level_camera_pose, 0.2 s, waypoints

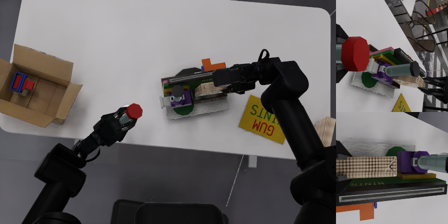R 187 1251 382, -39 92 6, -19 -15 97, 21. L -121 1243 278, 60 51 61, 61 20 -77, 29. Camera 1420, 0 97 23, 100 0 0
R547813345461592506481485597021 L470811320560551561561520423029

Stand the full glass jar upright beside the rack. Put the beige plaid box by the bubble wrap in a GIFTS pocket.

R547813345461592506481485597014 L482821314563537568569513429022
